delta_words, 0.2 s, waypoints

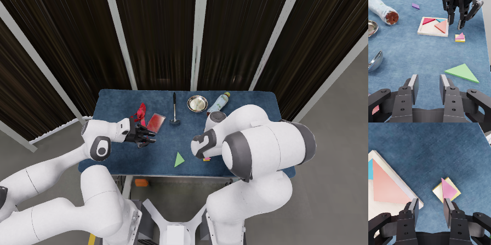R 148 1065 491, 0 100 0, -58 0 -81, 33. L -156 981 519, 80 57 16, 20 0 -98, 28. Camera 1127, 1 85 53, 100 -1 0

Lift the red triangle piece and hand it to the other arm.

R right 50 away 70 cw 9 close 33 L down 1 close 1
